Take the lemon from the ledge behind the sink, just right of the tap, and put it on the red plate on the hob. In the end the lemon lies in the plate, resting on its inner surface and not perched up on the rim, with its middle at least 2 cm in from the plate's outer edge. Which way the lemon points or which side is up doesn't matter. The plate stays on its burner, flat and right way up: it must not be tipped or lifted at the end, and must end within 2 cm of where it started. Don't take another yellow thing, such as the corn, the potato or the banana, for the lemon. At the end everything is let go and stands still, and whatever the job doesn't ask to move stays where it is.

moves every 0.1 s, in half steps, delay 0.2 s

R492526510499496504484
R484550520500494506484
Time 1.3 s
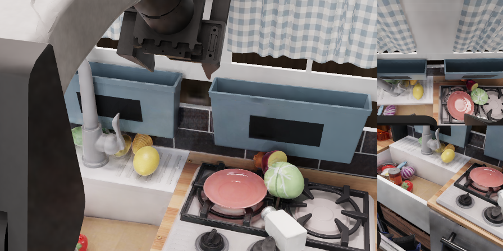C534 R494578394519569570596501474074

R476578530498490510495
R469598533495488513507
R469600538497486514500
R477574534498490510500
R476574536500490511500
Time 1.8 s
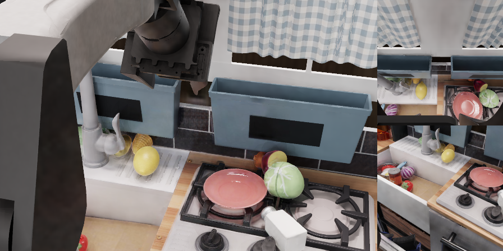C534 R491589397512570570598504479058

R474574537500490511500
R470590540500488513500
R474580529496490511500
R473582526497490514500
R472580530500490513500
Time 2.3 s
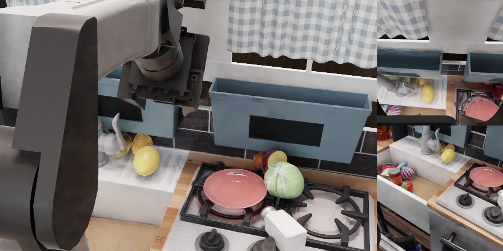C534 R488602403504571570598509485058

R471588534500488513500
R474580525496490511500
R475570521497492509500
R479556518499494508500
R479554518500496506500
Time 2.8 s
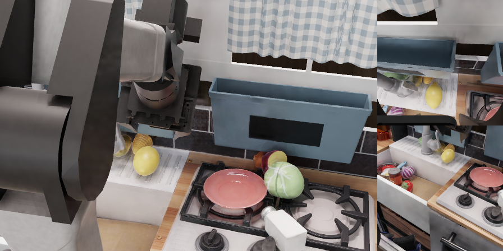C534 R484614408497571570598514490058

R481558510497496508500
R483556505495498507500
R485550501495498507500
R485544499496498505500
R485544499494498504500
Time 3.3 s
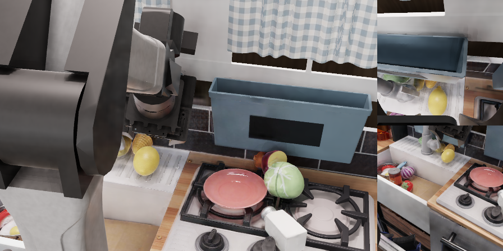C534 R482619412494570571598516492058

R486546497493498506500
R487548495492498505500
R488544491492498505500
R490538488492498505500
R490534486492498504500
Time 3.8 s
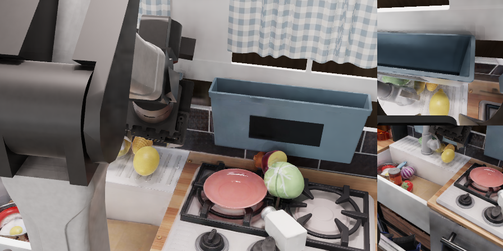C534 R481622414493569572598517493058

R490534486492498504500
R491534484492498504500
R491534484490498505500
R493530485490500503500
R495518492495500502500
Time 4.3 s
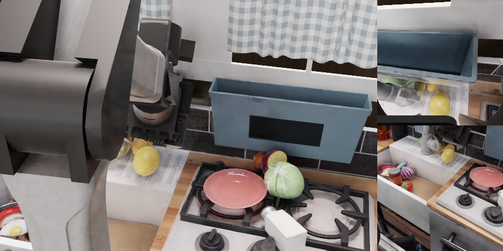C534 R481624414492569572598518493058

R496508492
hold
hold
hold
hold
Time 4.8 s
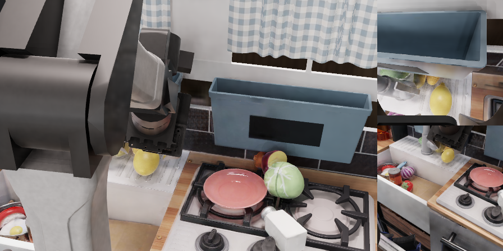C534 R480626412491571569598519493058

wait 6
R499514515504500499500
R497528525509502499500
R500540530511502500500
R498538523507502498500
R500530523507502498500
R499518527511502498500
R500516528511502498500
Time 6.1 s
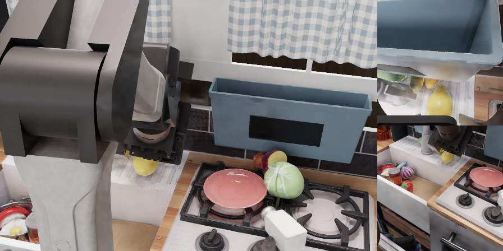C534 R479632415491569572598520493058

R501522520507504498500
R502522518505504498500
R503518514
R502518513
R502520513
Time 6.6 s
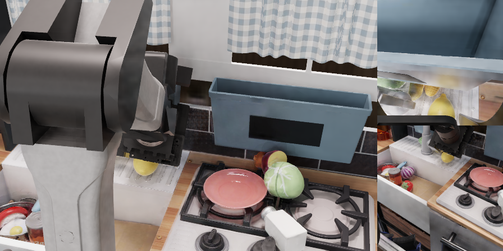C534 R479634419491564576598520494058

R503520510
R502516507
R504508506
R504506506
R502506505
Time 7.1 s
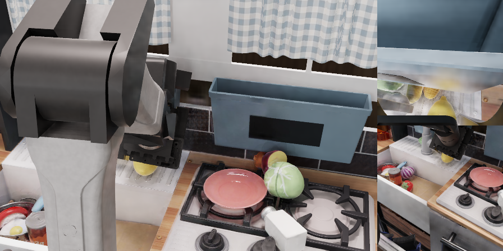C534 R479636420491564576598520494058

R502506505
R503506503
R503504503
R502498505
R501496504
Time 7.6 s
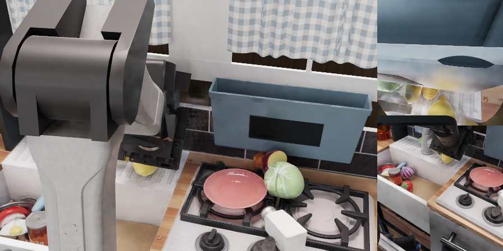C534 R479637420492565576598519493058

R501494504
R501494504
R501494504
R501496504
R501496504
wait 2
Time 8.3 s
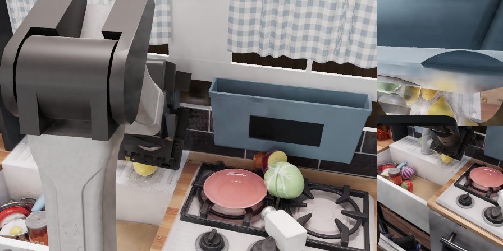C534 R479637421493564576598519493058

hold
hold
R501502498502500501460
R501502498502500501460
R501502498500500500460
R499504496500500500461
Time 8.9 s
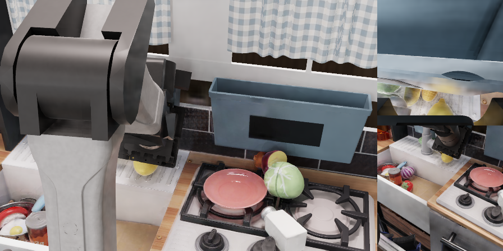C534 R479636421493564577598519493040

R500506494498500499461
R500506494498500499462
R497488486
R496470477
R492448463
R488426451
R485418443
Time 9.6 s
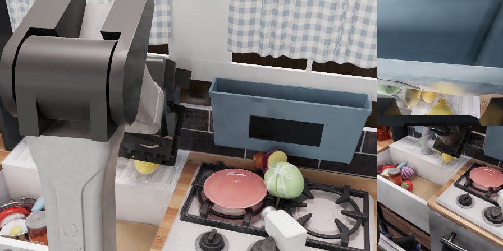C534 R479634420493564577598519493039

R483424436
R485462443490500503490
R489496454487500502490
R493518466484500503490
R494522470487500502490
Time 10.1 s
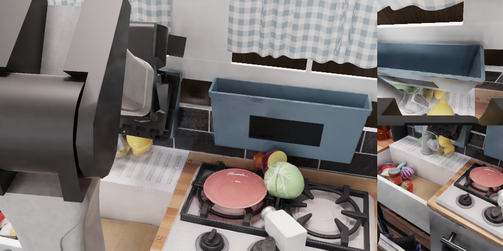C534 R478618415493559581598519495039

R494516476489500502490
R495512479491500501490
R495508483494500500490
R497502490
R499496496
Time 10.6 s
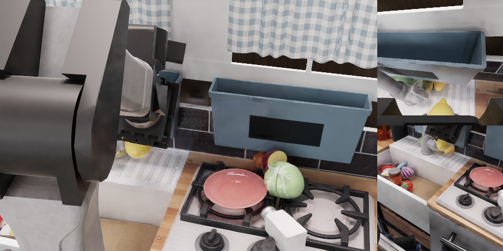C534 R477621412493564576598519494039

R499490502
R501490503
R501494503
hold
hold
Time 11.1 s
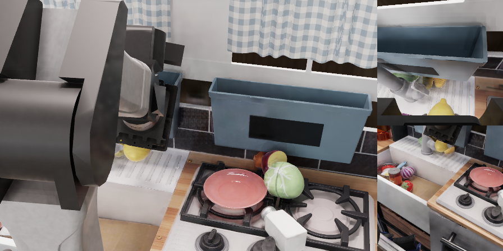C534 R477621411493564576598519493039

hold
R525496494
R550494486
R573494476501500496490
R584496469499498491490
R560500471497492490490
R555504471496490488490
R558504470497488486490
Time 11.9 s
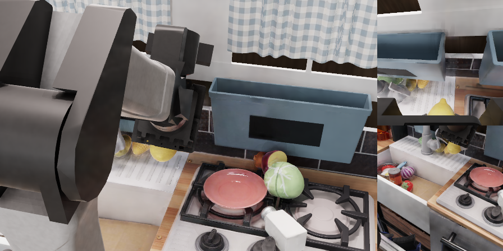C534 R491619408499563577598516488039

R552502474498490489490
R561502473498490487490
R561504473498490487490
R553504477498490489490
R550508480499490491490
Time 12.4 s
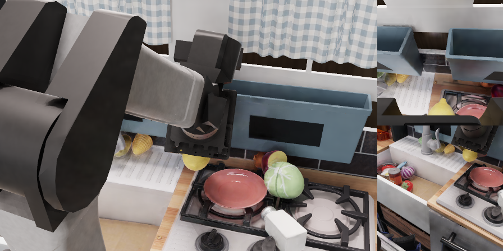C534 R502620403502564576599509489039

R539512487498490493490
R533516491499490496490
R531518492499492496490
R523520496499492497490
R520518499499492497490
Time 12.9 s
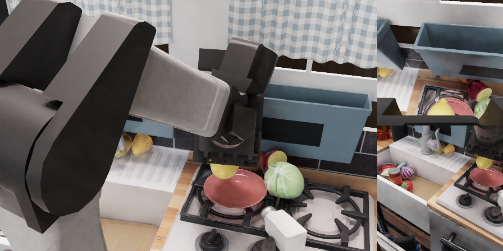C534 R512621399505564576599504490039

R512520502500492500490
R507524505500494500490
R504524506
R504526506
R504522508
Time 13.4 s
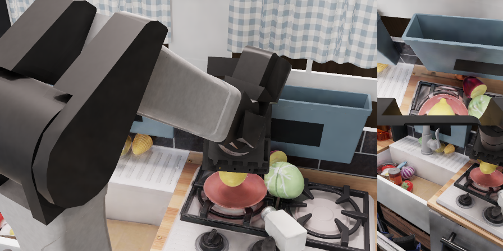C534 R514623397504565576600503492039

R504516508
R505510508
R505508508
R504510508
R504510506
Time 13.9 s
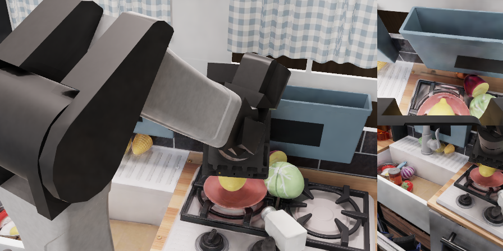C534 R514625397504565576600503492039

R503508503
R501504503
R501502503
hold
hold
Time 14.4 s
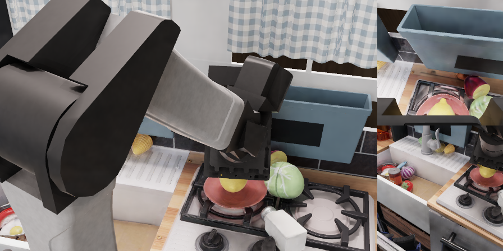C534 R514626398503565576600503493039

hold
hold
R501500498500500500521
R501500498500500500521
R501500498500500500521
hold
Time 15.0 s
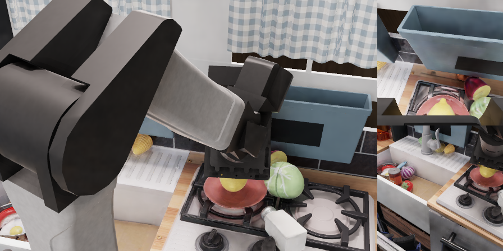C534 R514626398503564576600503494055

hold
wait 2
R498482493
R498464487
R498438471
R495412462
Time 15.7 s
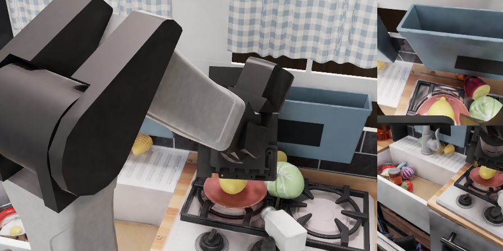C534 R515626398503565576600503494060

R495396456501498498514
R494392451501498498514
R490428462497498501508
R487466472494498504500
R483492483493496506500
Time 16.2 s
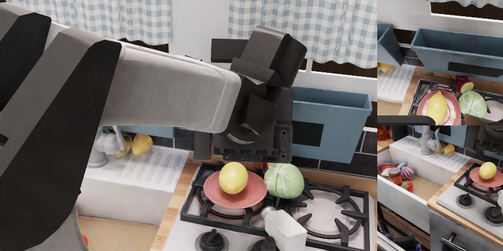C534 R516609391506562578600500492075

R487498489493498506500
R491492495
R495490496
R498488499
R501486503
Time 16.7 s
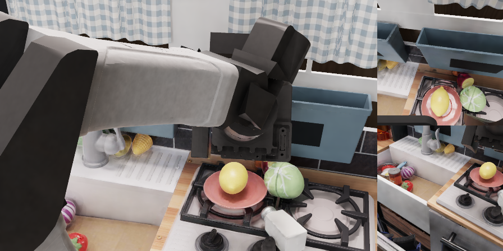C534 R514610389503565576600503494074

R501488503
R501492503
R499494502
R500496500
R499496502
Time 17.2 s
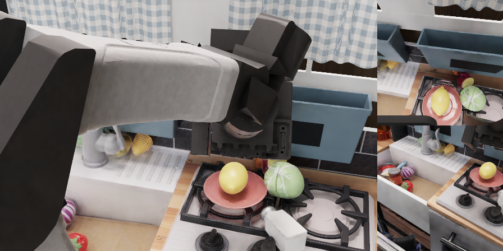C534 R514609388503565576600503494074

R499496502
hold
hold
hold
hold
hold
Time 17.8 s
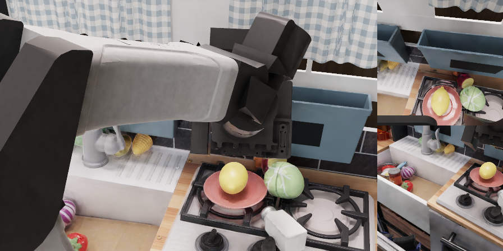C534 R514608388503565576600503494074

hold
hold
hold
hold
hold
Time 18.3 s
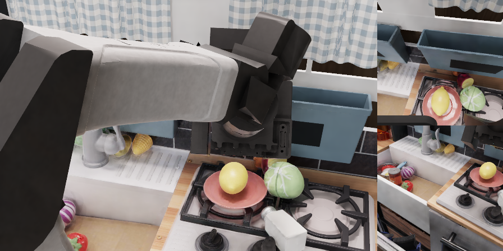C534 R514608388503565576600503494074

hold
hold
hold
hold
hold
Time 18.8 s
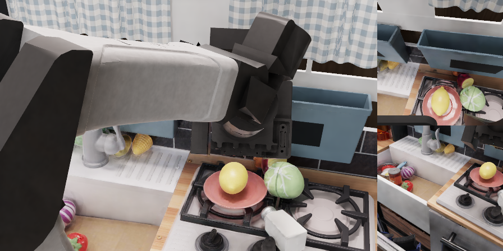C534 R514608388503565576600503494074

done
